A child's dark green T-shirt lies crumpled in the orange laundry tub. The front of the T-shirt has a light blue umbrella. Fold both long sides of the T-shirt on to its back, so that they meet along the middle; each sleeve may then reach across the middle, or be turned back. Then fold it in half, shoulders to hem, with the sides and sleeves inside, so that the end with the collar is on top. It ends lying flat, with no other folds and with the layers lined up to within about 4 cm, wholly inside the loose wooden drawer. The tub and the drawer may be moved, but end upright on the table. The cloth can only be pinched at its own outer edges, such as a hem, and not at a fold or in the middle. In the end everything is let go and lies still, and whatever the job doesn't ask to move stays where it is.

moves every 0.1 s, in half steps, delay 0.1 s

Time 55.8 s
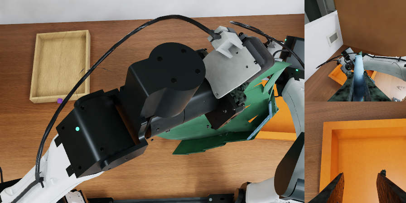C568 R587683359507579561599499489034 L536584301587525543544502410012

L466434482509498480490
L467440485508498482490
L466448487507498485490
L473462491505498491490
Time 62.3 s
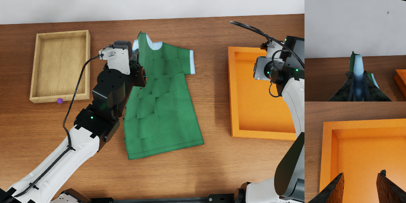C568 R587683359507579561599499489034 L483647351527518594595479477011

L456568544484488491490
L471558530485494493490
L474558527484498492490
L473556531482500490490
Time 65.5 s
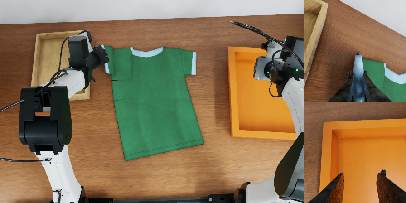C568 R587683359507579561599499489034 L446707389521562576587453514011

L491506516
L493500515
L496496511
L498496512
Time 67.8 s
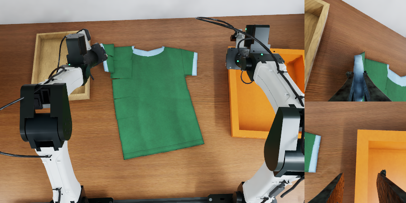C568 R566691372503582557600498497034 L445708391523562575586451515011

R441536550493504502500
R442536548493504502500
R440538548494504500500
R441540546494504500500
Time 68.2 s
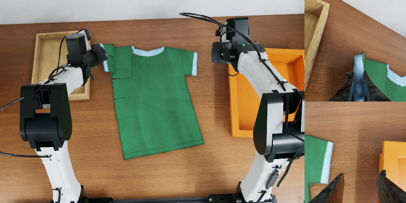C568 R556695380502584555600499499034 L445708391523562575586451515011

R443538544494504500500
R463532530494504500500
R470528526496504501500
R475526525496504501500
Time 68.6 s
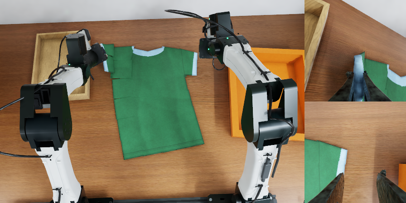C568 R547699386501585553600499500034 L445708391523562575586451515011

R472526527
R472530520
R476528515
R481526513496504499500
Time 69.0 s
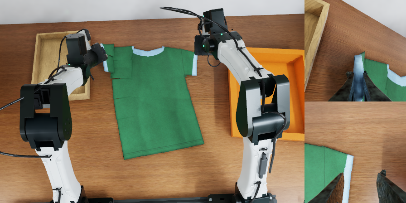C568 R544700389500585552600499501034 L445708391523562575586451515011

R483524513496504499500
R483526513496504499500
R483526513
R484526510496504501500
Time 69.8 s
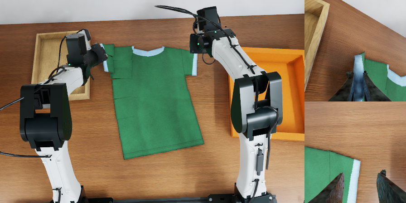C568 R540702392500586552600499500034 L445708391523562575586451515011

R495520503
R495520503
R496520501
R498512499
hold
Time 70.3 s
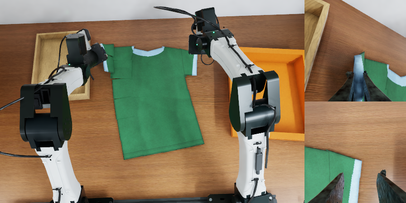C568 R540704392501587550600499500034 L445708391523562575586451515011

hold
hold
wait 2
R501524492500510500500
R503544486500520500500
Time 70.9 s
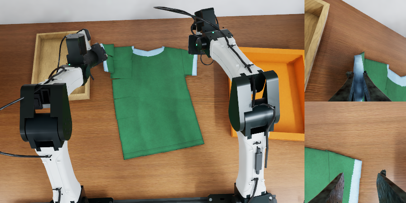C568 R540704392501586550600499498034 L445708391523562575586451515011

R502554480498520499500
R505570472492514497500
R508568477492510497500
R511564480492506497500
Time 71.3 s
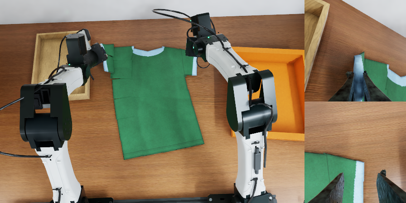C568 R539709392505585552600500491034 L445708391523562575586451515011

R508550482492504497500
R506544483494502498500
R506540483
R504544482494500498500
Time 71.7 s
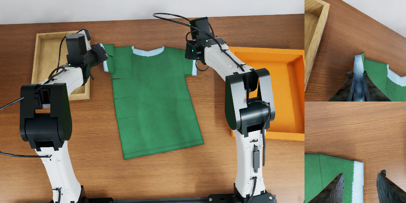C568 R539713392506585552599499489034 L445708391523562575586451515011

R504548480492500497500
R504548480492500497500
R504546480492500497500
R504540480492500497500
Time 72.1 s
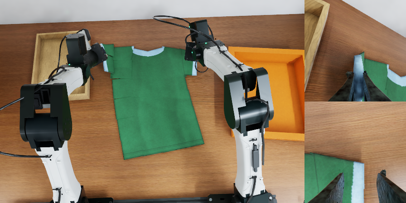C568 R540716392507585552599499489034 L445708391523562575586451515011

R504534480494500498500
R504528480
R504526480494500500500
R504524482494500500500
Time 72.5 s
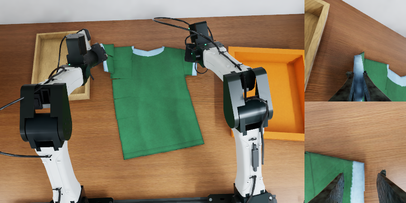C568 R540718392507585552599499489034 L445708391523562575586451515011

R504522482
R503518486
R503512492
R501504498
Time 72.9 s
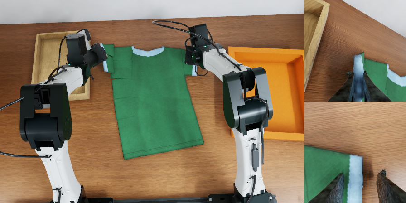C568 R540720390507586550599498489034 L445708391523562575586451515011

hold
R501504498
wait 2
R501502498498500499466
R501502498498500499466
R499504497498498499486
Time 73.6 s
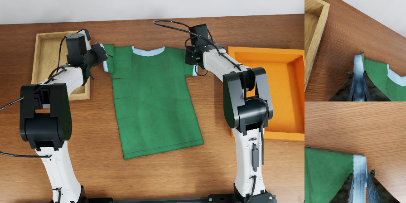C568 R540720390507586550599498488013 L445708391523562575586451515011

R499502497500498500490
R499502497498498499490
R499502497498498499490
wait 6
R503496499500496500490 L495510477491498514490
R504492499500490500490 L487520456481496525490
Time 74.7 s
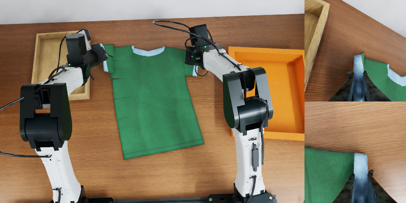C568 R540720390507586550599498489011 L445708391523563574586451516011

R505488497500486500490 L484520440475494536490
R501484496500484500490 L482510433477496543490
R504482495499482502490 L487498430478498547490
R504478493501482503490 L489492431478498547490
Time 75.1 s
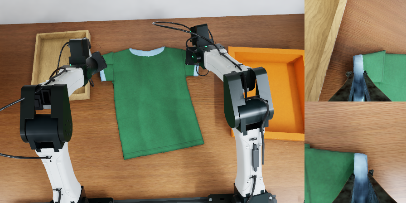C568 R540720390505587550600497494011 L441716382509578562591468527011

R508474488501482503490 L488494429478498547490
R511472485501482503490 L487498424478496547490
R520472466504488501490 L499494420486498535490
R525470456504492501490 L511486423496500524490
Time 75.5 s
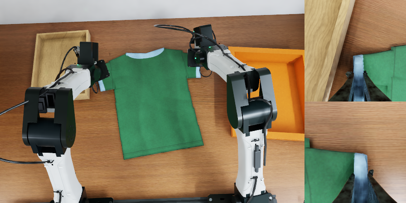C568 R541720388500588548600498502011 L440718371491587549594492532011

R528470453 L516480432502502513490
R521470475506498500490 L514476458506502508490
R519470481508500501490 L514478465505502504490
R518470483508500501490 L514482465
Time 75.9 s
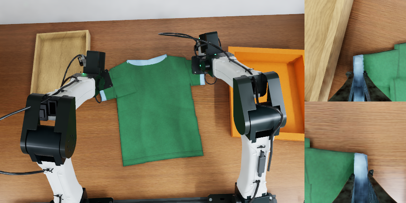C568 R543720380499588547600498505011 L441718363485587547595499531011

R520470477506502500490 L517484461
R520470484508502501490 L518482466
R519470487508502501490 L516482470
R518470489508502501490 L516482472
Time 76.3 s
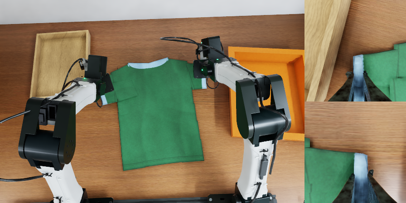C568 R545720376499588547600498505011 L443717359485587547595500531011

R518470489508502501490 L516484472
R518470491508502501490 L516486472
R517470493508502501490 L513486473
R515468499508502501490 L511486478
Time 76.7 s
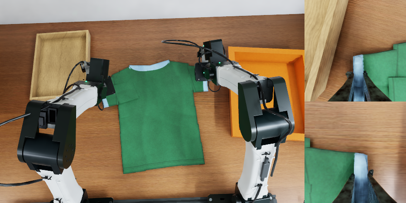C568 R546720373499588547600498505011 L444717356485587547595499531011

R514470503508502501490 L508484484
R513468506508502501490 L506484487
R511468506508502501490 L506486487
R511468506508502501490 L507486485
R513468506508502501490 L507486485
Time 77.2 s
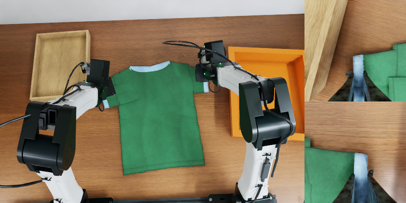C568 R546720372499588547600499505011 L444717355485587548595499531011

R510470509508502501490 L507488492
R504472512508500501490 L504494495
R498476512508500501490 L501500496
R497484509 L499502496
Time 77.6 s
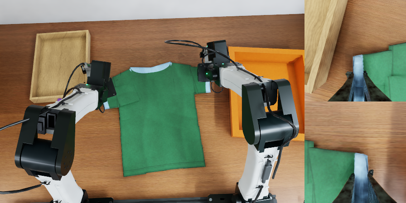C568 R548718372499588548600498505011 L445715354485586549595499531011

R498492506
hold
hold
hold
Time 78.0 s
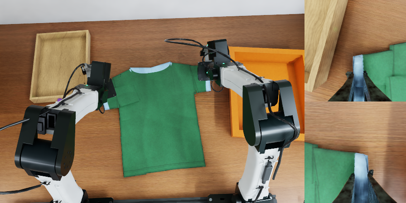C568 R548717373499587550600499505011 L445715354485586549595500531011

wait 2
R497500501500504500490 L508474513504504501490
R497502503500510500490 L515446526508508503490
R496504505500514500490 L521426539509510503490
R498504506500514500490 L524406554516514503490
R498504506500510500490 L527400559518516504490
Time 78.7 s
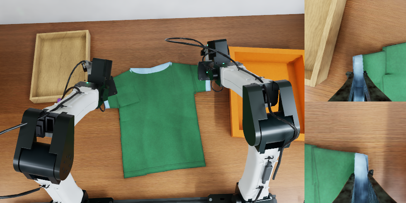C568 R548717373500587550600499502011 L447710355486585550596499528011

R498504506500506500490 L525406552515516505490
R498504506 L535410545513514504490
R498504506 L546412539511514504490
R498504506 L546420534509512503490
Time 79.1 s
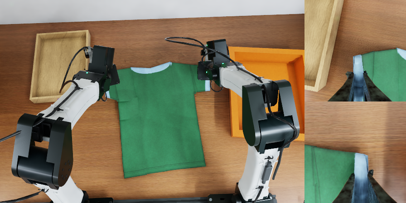C568 R548717373500587550600500500011 L452698361488582556598499522011

R498504506 L549418531509512503490
R498504506 L552418528509510503490
R498504506 L553422526510510501490
R499506504 L559426526510508501490
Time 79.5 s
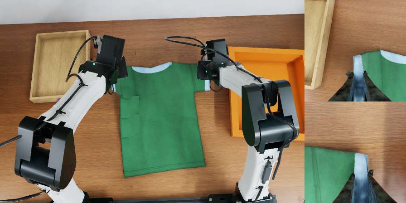C568 R548716374501586551600499499011 L461688364491581558599500516011

R500508500 L561430525510508501490
R499512497 L551442523508506501490
R499512496 L559470524504504499490
R499510496 L566498524501502498490
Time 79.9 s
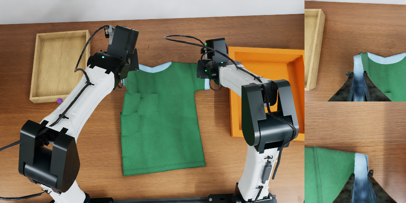C568 R548716375502586551600499498011 L471677365495578563600499509011

R501504498 L556514523
L559530520496500499490
L563534521496500499490
L554528520
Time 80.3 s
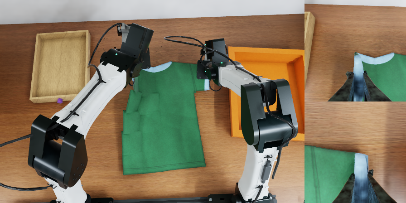C568 R548717374502586550600499498011 L481677367497577563600498507011

L553540518497500495490
L550548521499500491490
L545564523500498481490
L539582517500496475490
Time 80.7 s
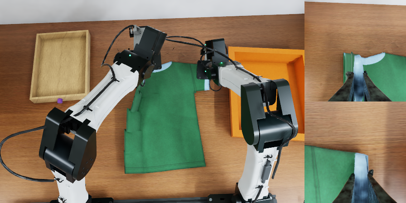C568 R548717374502586550600499498011 L490681369501576565600494506011

L518600502496496469490
L503614492490498467490
L485604489487500462490
L470588490488498454490
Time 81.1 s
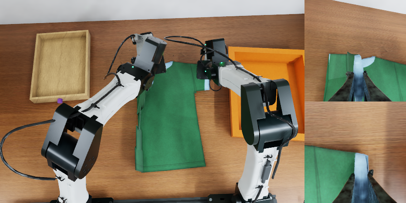C568 R548717374502586550600499498011 L494691370513571569597476506011

L453570491489498450490
L449552487492500447490
L456534487495502444490
L462520487498504442490
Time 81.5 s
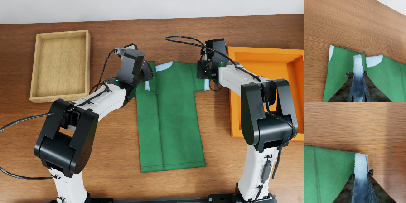C568 R548717374502586550600499498011 L485703369527566570588454509011

L475516487496504454514
L484514486494506466500
L495506490494506479520
L497504495496506488510
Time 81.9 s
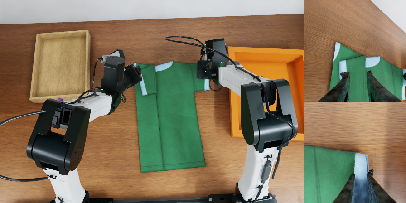C568 R548717374502586550600499498011 L480706368539558571577437510026

L474482496496504494510
L449462496496502499506
L450460498
L445454507504514506500
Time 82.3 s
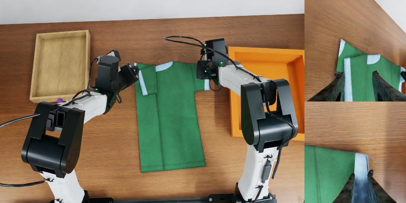C568 R548717374502586550600499498011 L476703367540560569575435513038

L439466505504524514500
L444468511506526515500
L444446530515534518500
L443438538518544521500
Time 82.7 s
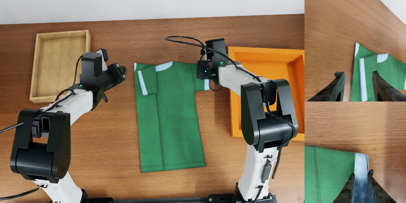C568 R548717374502586550600499498011 L465702365540565564579440512038

L455444535520540515500
L453450535522540516500
L458466524513542517500
L453470527513540517500
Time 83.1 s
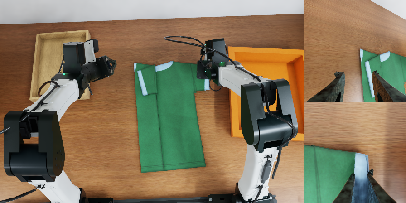C568 R548717374502586550600499498011 L457695368544567560585447497038

L467480529515532511500
L473494523510528509500
L478504516504526508500
L472500520506522506500
